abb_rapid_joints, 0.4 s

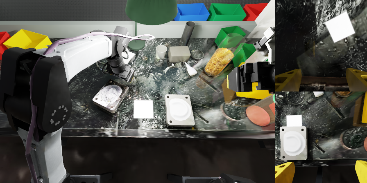R joints -11 72 82 -74 -5 -10, 272 -288 260, 44 0 -90, 0 -100 0, 75. L joints -20 125 100 -53 0 5, 441 89 58, 20 -6 -98, -43 -90 -3, 57. Camera 70 8 559, 50 1 -87, 1 -100 -1
T_ROB_R: MoveAbsJ [-10.8,72.3,81.6,-73.8,-4.9,-9.7], vmax, fine, tool0;
T_ROB_R: g_MoveTo 74.6;
T_ROB_L: MoveAbsJ [-20.1,125.4,100.4,-53.1,-0.3,5.1], vmax, fine, tool0;
T_ROB_L: g_MoveTo 56.6;

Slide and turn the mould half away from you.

T_ROB_R: g_MoveTo 76.4;
T_ROB_L: MoveAbsJ [-20.0,125.3,92.8,-45.9,-0.2,5.4], vmax, fine, tool0;
T_ROB_L: g_MoveTo 56.4;
